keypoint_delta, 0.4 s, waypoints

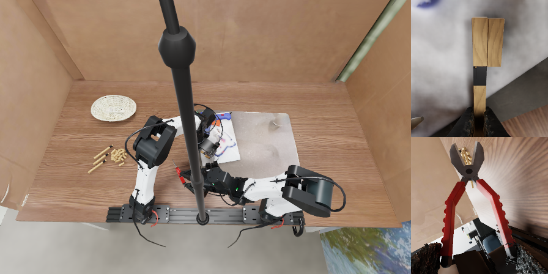R -94 863 291, -88 38 29, 23 87 -44, 57. L -48 970 479, -2 100 -2, -51 -3 -86, 7. Camera 991, -1 87 49, 100 1 0

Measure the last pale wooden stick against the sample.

R500500500501504498499496502 L497481503511501516503499504
